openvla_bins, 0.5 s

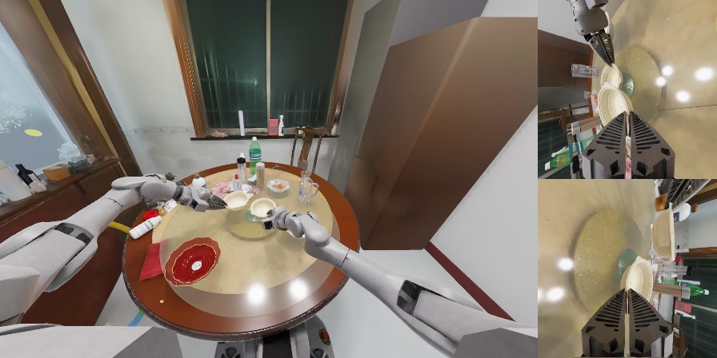R 1 194 836, -33 12 94, -24 -97 4, 4. L -232 138 812, 57 33 75, -51 86 1, 6. Base. Camera 636, 0 -86 -50

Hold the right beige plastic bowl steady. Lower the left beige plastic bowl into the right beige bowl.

128 128 128 128 128 128 0 130 122 124 127 128 128 0 128 128 128
